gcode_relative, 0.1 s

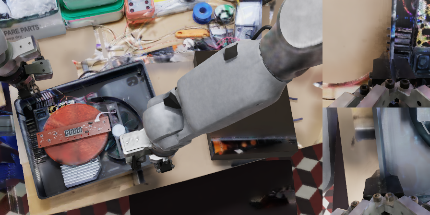R 344 4 30, -2 9 -100, 99 15 0, 4. L 576 277 29, 3 -13 -99, -99 -17 0, 3. Camera 106 33 1028, 36 -6 -93, -17 -99 0

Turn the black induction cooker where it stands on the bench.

T1 G91 G1 X0.0 Y0.2 Z6.6 A0.0 B0.0 C0.0 S0.0
T2 G91 G1 X-0.1 Y-0.4 Z7.0 A0.0 B0.0 C0.0 S0.0
